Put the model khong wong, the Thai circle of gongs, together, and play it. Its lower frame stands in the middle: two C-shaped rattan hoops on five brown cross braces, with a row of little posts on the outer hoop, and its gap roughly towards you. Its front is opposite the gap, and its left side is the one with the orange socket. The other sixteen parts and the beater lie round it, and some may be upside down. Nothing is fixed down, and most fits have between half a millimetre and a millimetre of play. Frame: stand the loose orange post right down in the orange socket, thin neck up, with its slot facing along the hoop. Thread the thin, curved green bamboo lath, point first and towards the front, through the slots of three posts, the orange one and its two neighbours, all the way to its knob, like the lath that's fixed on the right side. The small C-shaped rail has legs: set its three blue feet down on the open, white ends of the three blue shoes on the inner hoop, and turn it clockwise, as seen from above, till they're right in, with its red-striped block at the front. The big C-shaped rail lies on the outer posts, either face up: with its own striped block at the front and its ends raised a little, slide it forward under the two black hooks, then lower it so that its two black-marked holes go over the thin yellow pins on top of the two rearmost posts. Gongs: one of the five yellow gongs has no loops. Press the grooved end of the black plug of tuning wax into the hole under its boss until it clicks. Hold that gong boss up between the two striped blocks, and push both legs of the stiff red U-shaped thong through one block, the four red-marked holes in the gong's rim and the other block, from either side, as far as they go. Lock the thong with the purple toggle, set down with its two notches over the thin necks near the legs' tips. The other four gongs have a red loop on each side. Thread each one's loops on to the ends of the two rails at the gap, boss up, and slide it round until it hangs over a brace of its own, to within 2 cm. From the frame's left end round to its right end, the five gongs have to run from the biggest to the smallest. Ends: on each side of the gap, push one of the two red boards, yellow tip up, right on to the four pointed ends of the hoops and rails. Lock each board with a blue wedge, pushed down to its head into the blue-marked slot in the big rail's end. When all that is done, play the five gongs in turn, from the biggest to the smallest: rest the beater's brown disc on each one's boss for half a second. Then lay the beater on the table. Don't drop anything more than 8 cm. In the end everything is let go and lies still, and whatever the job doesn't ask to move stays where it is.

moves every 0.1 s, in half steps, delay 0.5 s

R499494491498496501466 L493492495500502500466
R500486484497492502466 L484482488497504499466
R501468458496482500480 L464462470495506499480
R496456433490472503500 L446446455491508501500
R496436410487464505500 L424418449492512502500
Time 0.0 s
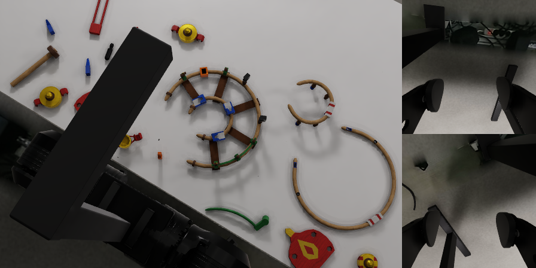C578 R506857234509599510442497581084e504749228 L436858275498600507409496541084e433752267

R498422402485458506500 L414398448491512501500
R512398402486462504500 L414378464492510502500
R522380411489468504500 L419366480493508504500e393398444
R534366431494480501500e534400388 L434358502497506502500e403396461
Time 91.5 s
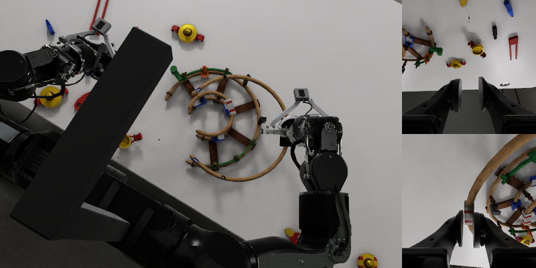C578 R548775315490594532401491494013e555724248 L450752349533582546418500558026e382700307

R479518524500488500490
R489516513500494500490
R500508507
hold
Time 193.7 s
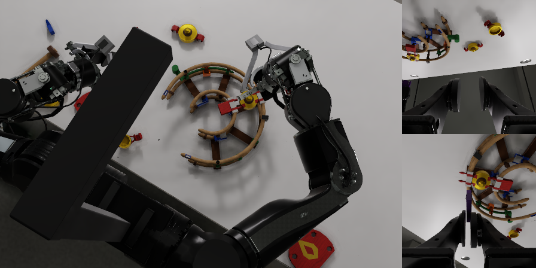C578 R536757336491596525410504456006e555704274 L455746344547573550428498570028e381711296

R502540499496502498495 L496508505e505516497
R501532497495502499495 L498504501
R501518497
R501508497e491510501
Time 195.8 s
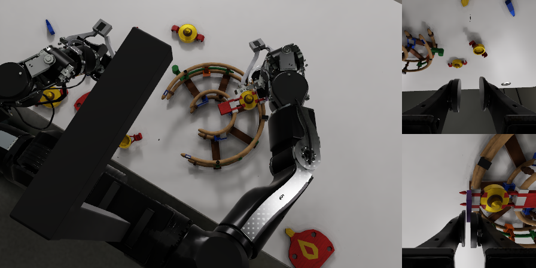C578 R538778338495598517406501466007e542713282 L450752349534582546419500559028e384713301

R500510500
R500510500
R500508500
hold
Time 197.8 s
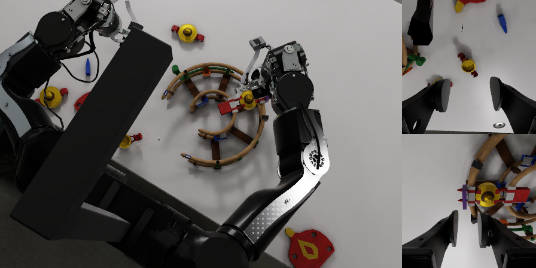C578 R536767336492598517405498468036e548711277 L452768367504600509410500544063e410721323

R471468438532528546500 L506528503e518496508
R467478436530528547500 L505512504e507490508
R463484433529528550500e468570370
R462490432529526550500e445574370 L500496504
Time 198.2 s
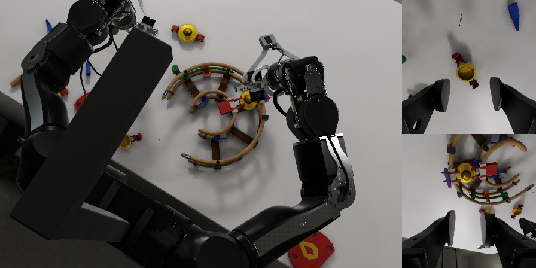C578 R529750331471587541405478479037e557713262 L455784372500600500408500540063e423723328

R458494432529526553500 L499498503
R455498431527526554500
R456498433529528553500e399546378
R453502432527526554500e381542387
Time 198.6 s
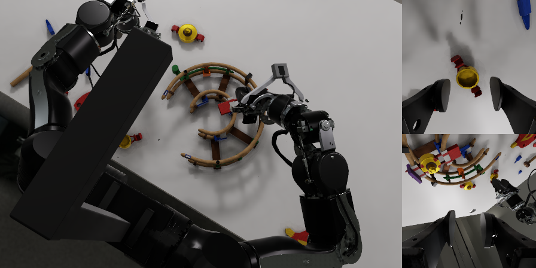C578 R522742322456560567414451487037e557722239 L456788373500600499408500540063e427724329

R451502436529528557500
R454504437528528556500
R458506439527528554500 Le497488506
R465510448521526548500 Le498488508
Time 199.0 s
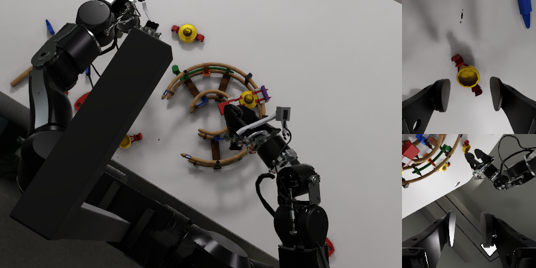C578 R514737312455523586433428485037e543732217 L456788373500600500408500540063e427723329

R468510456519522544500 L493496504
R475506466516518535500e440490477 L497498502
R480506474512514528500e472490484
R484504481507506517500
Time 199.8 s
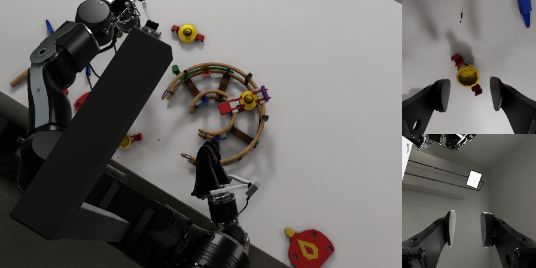C578 R501734294488467593477409465037e508736195 L456788373500600500408500540063e426722330

R504498502
R504498502
R503500501
hold
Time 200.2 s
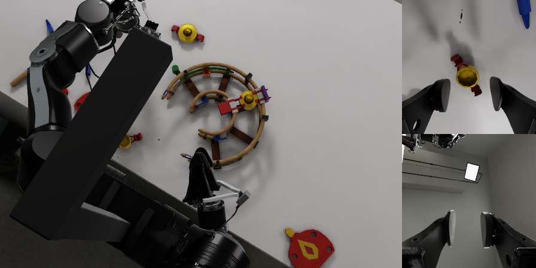C578 R499735292492465593483408464037e510735194 L456788373500600500408500540063e426722330

hold
hold
L505508501
L509518504
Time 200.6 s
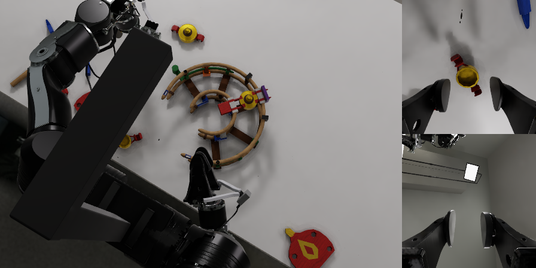C578 R499735292491464593482409463037e511735194 L456788373500600500408500540063e426722330

L508528502
L512534497
L507530496
L508522493
L506512494
L504508495
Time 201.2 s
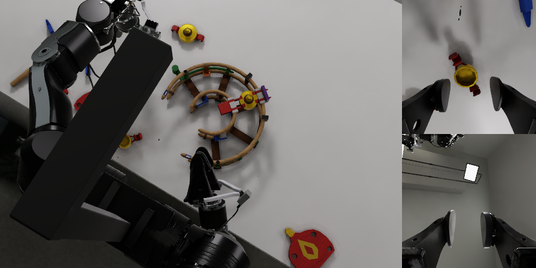C578 R499735292491464593482409463037e511735194 L456790374500600500408500539063e428722330

L504504495498502501460
L505504497498502501460
L505504497498502501460
L504504495498502501460
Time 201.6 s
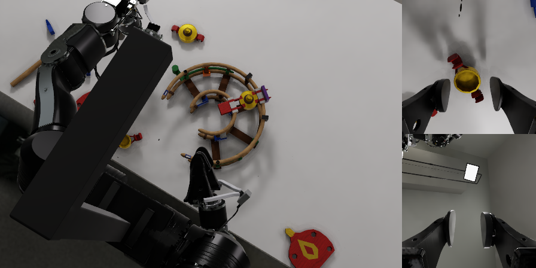C578 R499735292491464593482409463037e511735194 L457794374500600500408500539063e431724330

L504502495500502500460
L504502495500500500460
L501502497
hold
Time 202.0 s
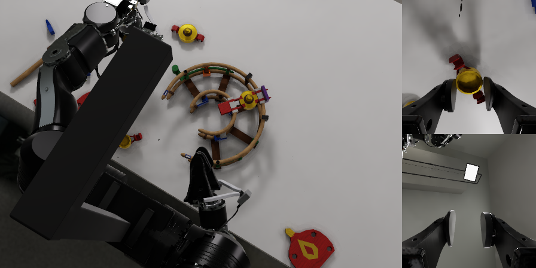C578 R499735292491464593482409463037e511735194 L457794374500600500408500539042e432724330

hold
hold
R500492512 L500488500
R500484521 L501472502
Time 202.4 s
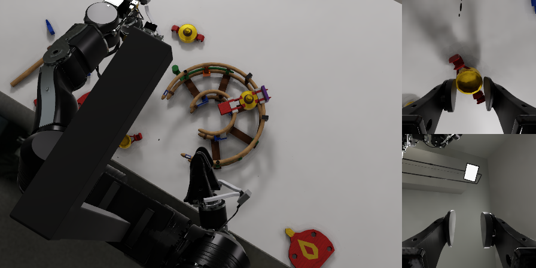C578 R499735292491464593482409463037e511735194 L457794374499600500408499540042e432724330

R499482526 L499446505
R496484525e525512523 L493424511506500499490
R497492515e531506517 L494398510512506493490
R496492505 L499382505516512491490
L501380495522520487490
L507386484528528481490
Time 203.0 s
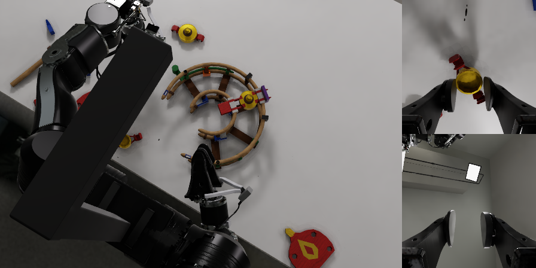C578 R500734295491466594480409465037e513736195 L458791372499600498409500541042e429723330

Re524498505 L510402473531538477490e417454481
Re529498506 L509416467535540477490e421456476
L509426464537544476490
L513432462538546473490
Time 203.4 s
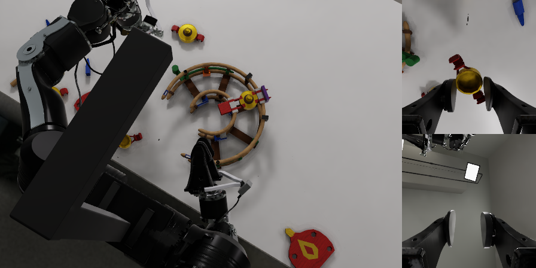C578 R499734297492465593481409464037e516737198 L461771370506600506413502549042e418717330

L514442460538546473490
Re525498506 L514450457539544475490
Re530496508 L516456456539546475490
L517460453538548473490
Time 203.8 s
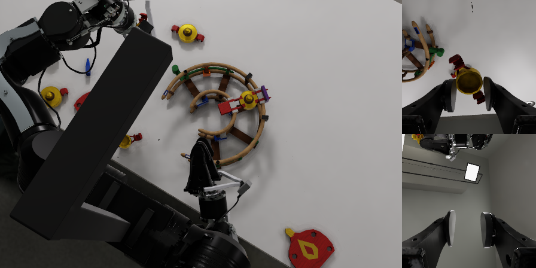C578 R499733297491465593481409464037e519737198 L466754363528593522433503574042e404710326

L515466454538546473490
L517470453538546473490
L518474452538548473490
Re526496508 L518478452538548473490
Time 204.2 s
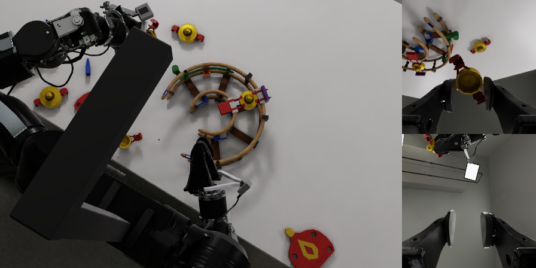C578 R499733297491465593482409464037e520737199 L473744353556577530462492592042e393705319

Re528496509 L522482450538548473490
L524484449536550474490
L526484450537550472490
L530484452536550470490e516546500
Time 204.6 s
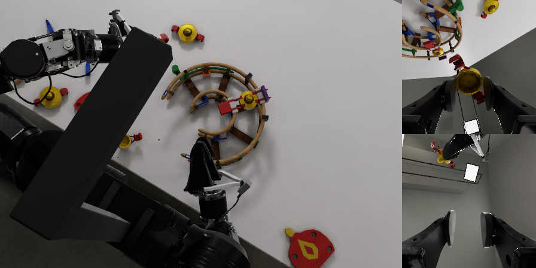C578 R499733297491465593482409464037e522736199 L478737343581553524492469595042e388701314

L532484451537550469490e524554505
Re524496509 L533482453538548466490
Re525496511 L533482453536550467490
L534482455536550467490
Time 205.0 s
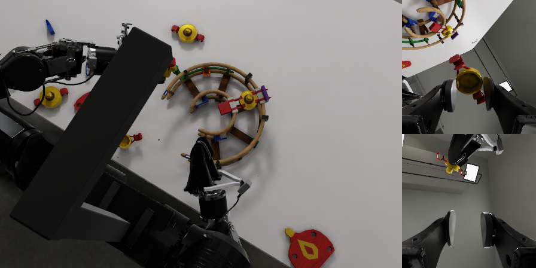C578 R499733297491465593481409464037e525736200 L483733331595532502518443581042e387703313

L533482462535544468490
L531482466530540471490
L523486472525532479490
Re519496509 L520488479521524481490
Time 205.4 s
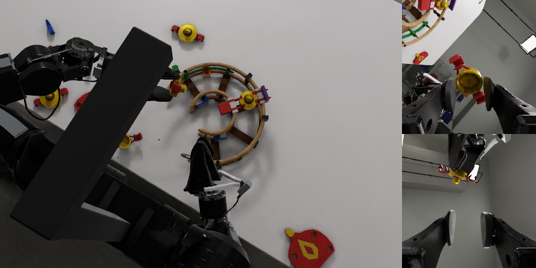C578 R499733297491465593482409464037e527736201 L488732320594517471530421553042e393712314

Re522496510 L514488487515516486490
L510490494508510490490
L505492501506504494490
L502494503
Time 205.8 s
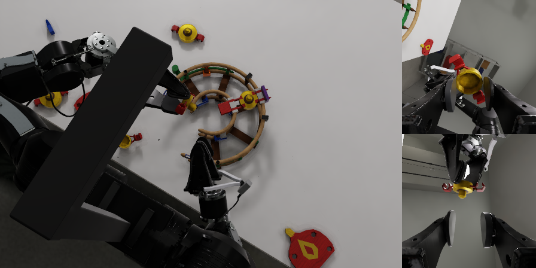C578 R499733297491465593482409464037e528736202 L493731311585509447527408527042e400719318

L500494504
L500494504
L500494504
L500496504
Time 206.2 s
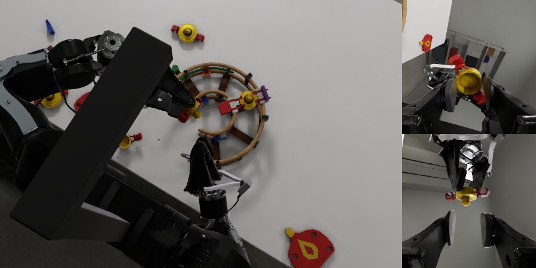C578 R499733297491465593481409464037e530735203 L495730309580508441523405519042e404721320

hold
hold
hold
hold
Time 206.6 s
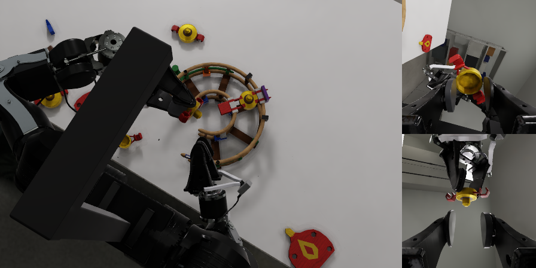C578 R499733297491465593482409464037e530735203 L495730309581508441523404519042e404721320

R501496509
R500494521502502499500
R499484538
R497480550
R497474550
R495474547
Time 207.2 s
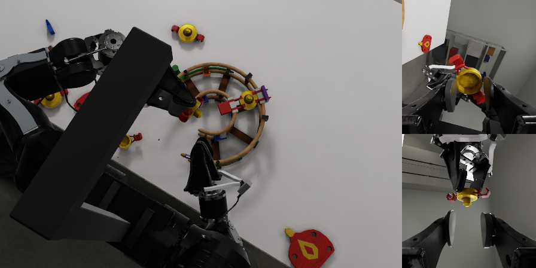C578 R499733297492465593481409464037e531736204 L495730309580507441522404518042e405721320

R496480533
R496486521
R496492509
R496496505
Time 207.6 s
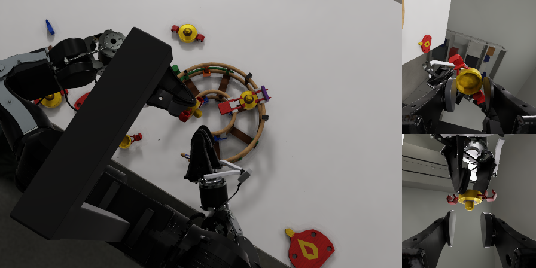C578 R499731305492465593479409464037e531738208 L495730309581507441522404518042e405721320

R497498502501500502463
R497498502501500502463
R498500501501500502477
R498498501501500502486
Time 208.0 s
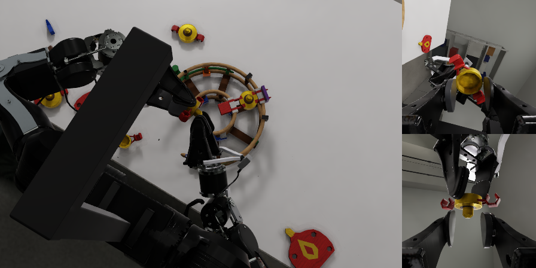C578 R499728310492464593479409463037e530740213 L495730309581507441522404518042e405721320

R498498501501500502486
R498498501501500502486
hold
hold
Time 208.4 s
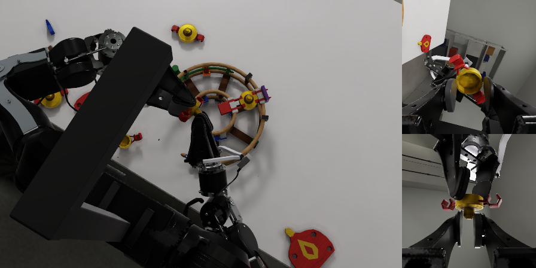C578 R499729310492464593479409464016e530741213 L495729309580507441522404518042e405721320

hold
hold
L501500497500500500523
L501500497500500500523
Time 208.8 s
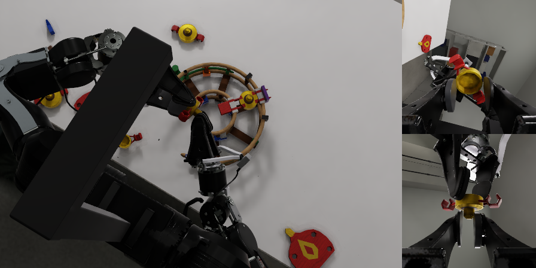C578 R499729310493464593479409464016e530741213 L495730309580507441522404518042e404721320

L500502500500500500518
hold
hold
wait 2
L491498508
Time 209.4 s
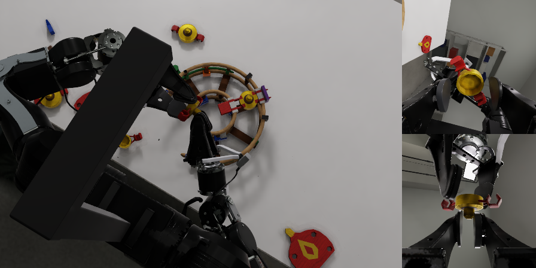C578 R499728310493464593480409463016e529741213 L495729310581507441522404518063e404721320

L480496517
L461498532
L446498543
R513502502497504499490 L448500546491484508500
R524502505495508496490 L454500541480472514500
R545502510492514493490 L457508537468458521500
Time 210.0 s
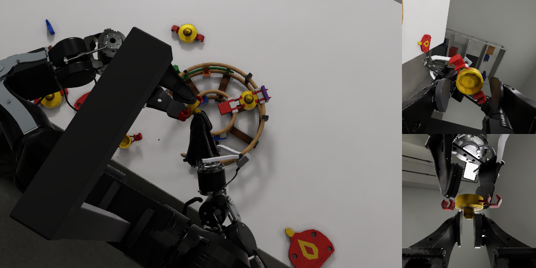C578 R499728310493464593480409463016e529741213 L494729310580506440521404518063e403719320

R567502516488520491490 L457510534460448523500
R583498523481524479490 L454512529457446525500
R592492530476522467490e532482500 L453514527455446526500
R560494535478504450490e542480513 L453518527455446526500
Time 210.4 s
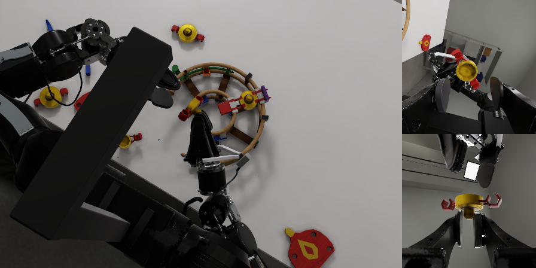C578 R500729310494466594478409465016e530740213 L485728318585504447521406527063e397714317

R527502538476488440490 L454520524453446527500
R492518535476476435490 L454520524454448529500
R477526532480472438490 L456520523456448528500
R461542525478466443490 L457518525457448525500
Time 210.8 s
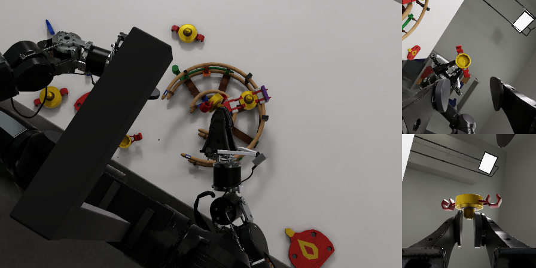C578 R514731315504481598462409484016e535738213 L479728326598505482515423561063e387703311

R459550521479466445490e527492549 L456520523454448524500
R463558512482468446490e518494547 L459518524456448523500
R461560509482468450490 L462514527458448522500
R454566501483464452490 L462516527459448521500
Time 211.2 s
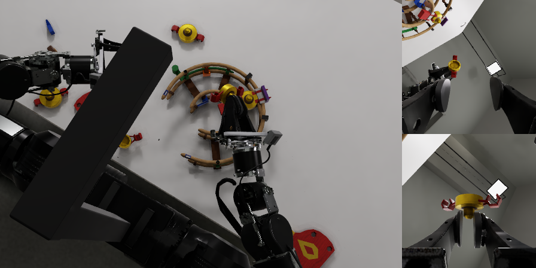C578 R514736321486501599430430491016e544734219 L471730333596521519495448585063e382688308

R455564498489462453490 L466514529461450520500
R456566491490462455490 L468520528462450518500
R455566487489462458490 L470522532463450517500
R449564481491458461490 L477530525466458513500
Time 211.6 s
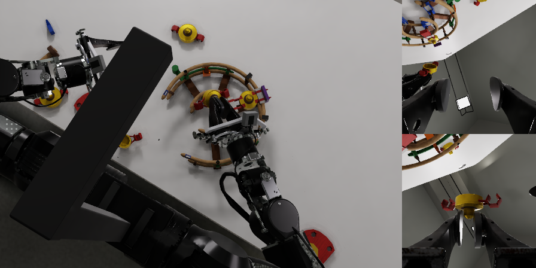C578 R505750322467527591411458480016e549732227 L462735339578546543465476590063e382678307

R447564477495456464490 L486532524473464509500
R451556475497460471490e474520527 L491538519481472507500
R454548473497464479490e469526514 L498538513487482501500
R466534478499474487490 L500532507493490500500
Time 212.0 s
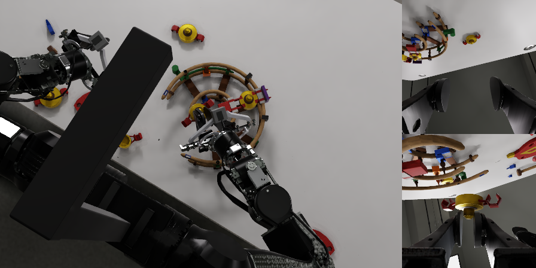C578 R496764318456548576411484458016e550731236 L453741345549571550434493575063e382680307

R475530473497478490490 L499524503496494500500
R497518483499488494490 L499514498
R513506490e491510477 L500506500e499518494
R514502496e490510478 Le499514494
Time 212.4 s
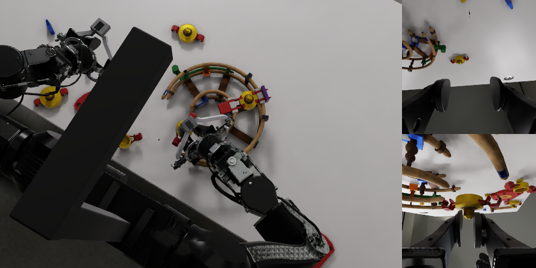C578 R487776312447561559426502433016e548733242 L451749348535581546421499561063e382690309

R512504500 L499504498
R501504497 L497506495
hold
hold
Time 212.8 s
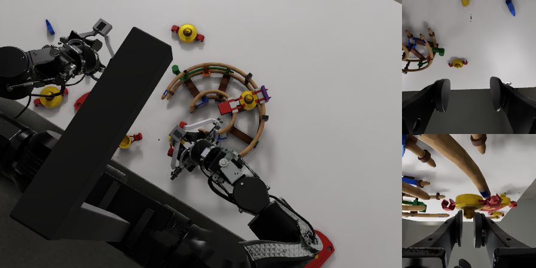C578 R484779308443564552435504424016e546735242 L450751349533582546419500559063e383695309

hold
hold
hold
hold
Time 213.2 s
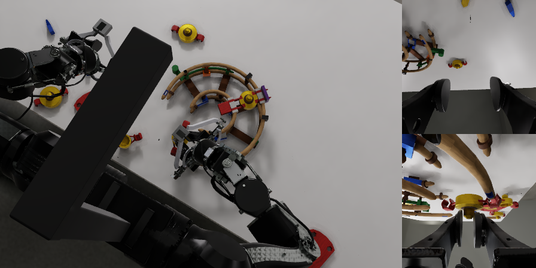C578 R486779308445564553433504426016e546735240 L450752348533582546419500559063e383696308

R506500499499502503490
R511500498499504503490
R524504493
R532506491
R532506491e507496477
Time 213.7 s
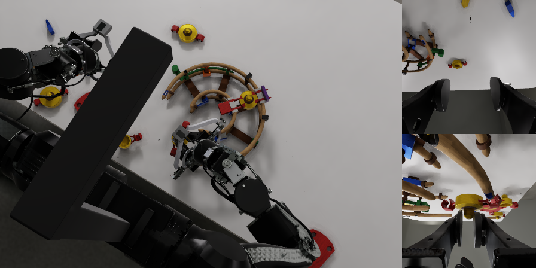C578 R485779308444564553433504426016e546735240 L450752348533582546419500559063e383696308

R528504493e504498479
R520506495
R514508496
R511508498
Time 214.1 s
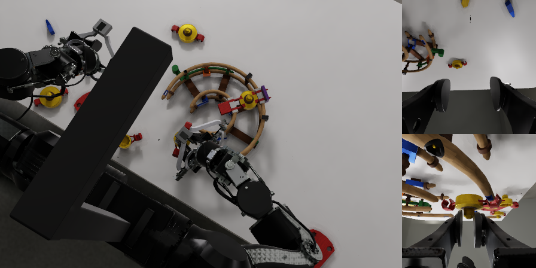C578 R488780307444563554433504426016e547735238 L450752348533582546419500559063e383696308

R508506498
R508508498
R508506498
R508506498
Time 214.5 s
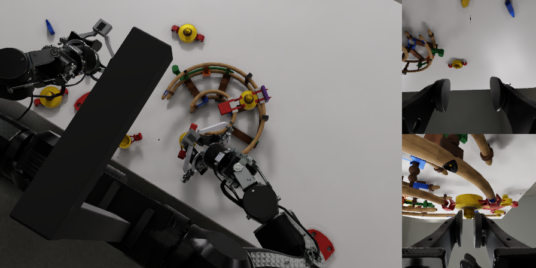C578 R490779306443561554433503426016e547734235 L450752348533582546419500559063e383696308

R508506498
R505506497
R503504498
R503504498
R504504500
R504504500
R503504498
R504504500
R504504500
R504502500
R504502500
R503502501
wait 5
R510500497
R516500495
R524500490
R527496491
R524496493501500497490
R520498495
R511498498
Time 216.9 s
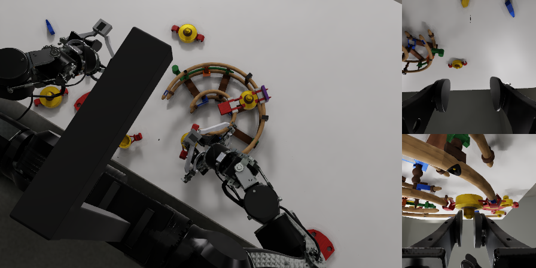C578 R493779306444562554432503427016e548733234 L450752348533582546419500559063e383696308

R504498500
hold
hold
hold
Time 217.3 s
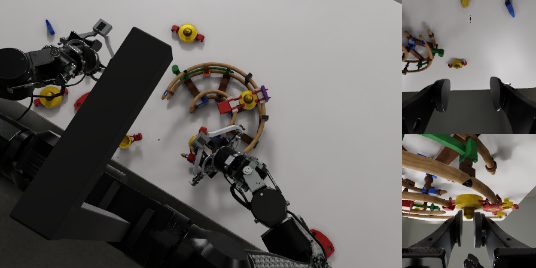C578 R497779304444563554432503427016e550732233 L450752348533582546419500559063e383696308

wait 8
R501496502502500499514
R501496502502500499511
R498496501501498502507
R486490504501496506500
R486490504
R487492501
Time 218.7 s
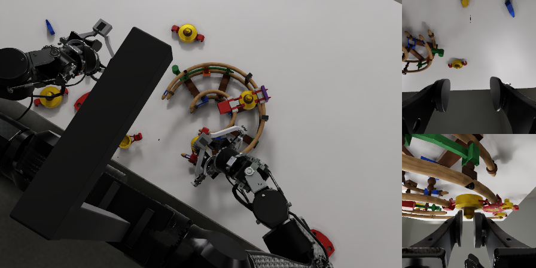C578 R498780304445564554432504427017e551731232 L450752348533582546419500559063e383696308

R487496501500506504500
R486498499498512504500
R491498501492528502500
R491498501488542500500
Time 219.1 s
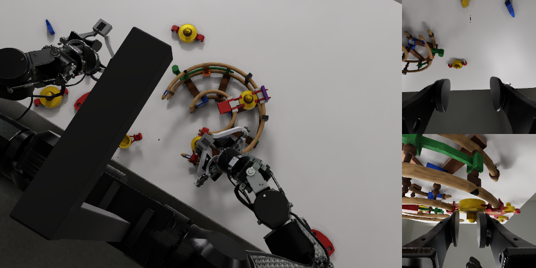C578 R499780304447565555431505427025e551731232 L450752348533582546419500559063e383696308

R490500499486548499500
R489500497487552501500
R490500499487554501500
R492502498484554500500
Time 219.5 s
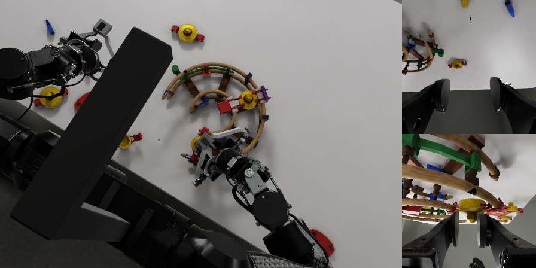C578 R499780304453566558424503435025e549732231 L450752348533582546419500559063e383696308

R490502499484554500500
R492502498486554499500
R495504499487548501493
R498504497488544503493e425530502
